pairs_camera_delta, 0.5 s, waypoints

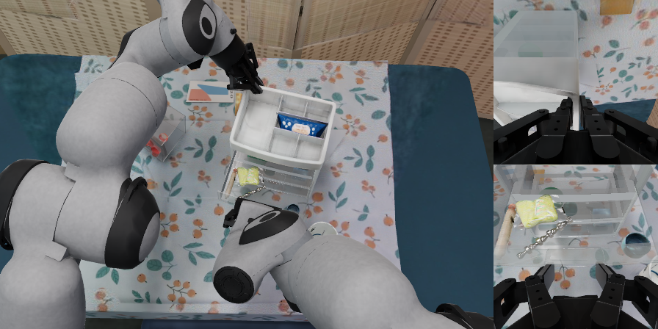R 30 118 1055, 16 -23 96, 96 24 -10, 52. L 22 -183 1069, 52 49 70, 27 -87 41, 8. Camera 1142, 1 -42 -91

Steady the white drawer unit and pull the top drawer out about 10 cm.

R: position x=-3 y=+8 z=-6 rotation rx=+0.2 ry=+0.0 rz=+0.0 grip=-9 | L: position x=+0 y=+0 z=+0 rotation rx=+0.0 ry=+0.0 rz=+0.0 grip=-8
